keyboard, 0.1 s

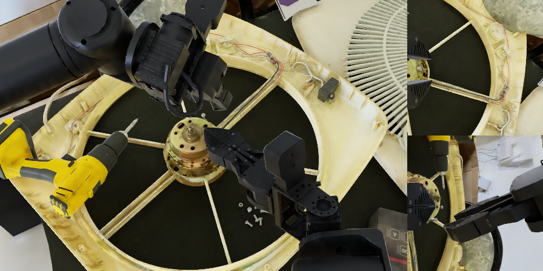R 24 713 384, -62 36 70, 76 4 65, 0. L 15 687 447, 15 94 31, 90 0 -43, 33. Camera 848, 1 88 48, 100 -1 0

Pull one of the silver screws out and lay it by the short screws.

R> a1 f1 s1 L> x2
